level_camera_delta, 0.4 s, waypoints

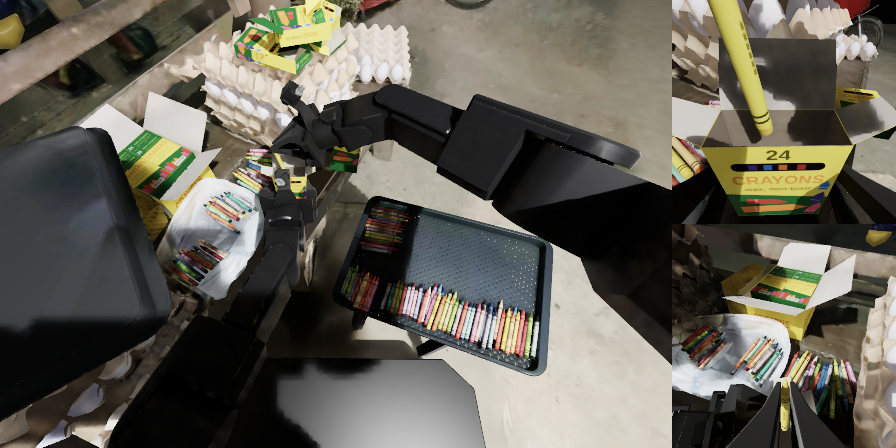R -109 421 416, -90 43 7, 7 -1 100, 6. L -96 540 416, -3 24 97, 100 0 3, 70. Base. Camera 596, 1 86 50, 100 -1 0

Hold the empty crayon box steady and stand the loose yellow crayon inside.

R498515500500500500494 L500500500500500501494
